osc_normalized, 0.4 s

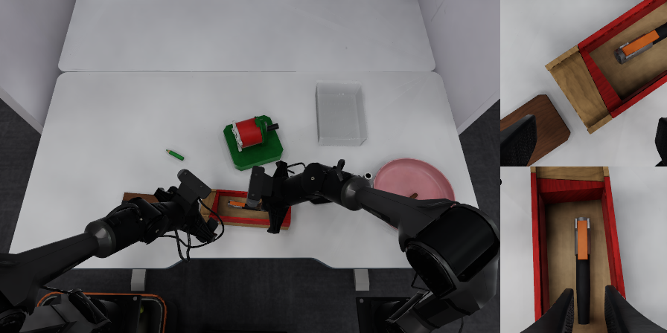R 257 -26 85, 9 50 -86, 99 -14 2, 22. L 227 115 99, 33 -28 -90, -64 -77 1, 86. Camera -4 -4 876, 41 0 -91, 0 -100 0

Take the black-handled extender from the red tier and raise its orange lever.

[0.002, 0.000, 0.002, 0.000, -0.003, 0.009, 0.56, 0.000, 0.000, 0.000, 0.000, 0.000, 0.000, -0.73]
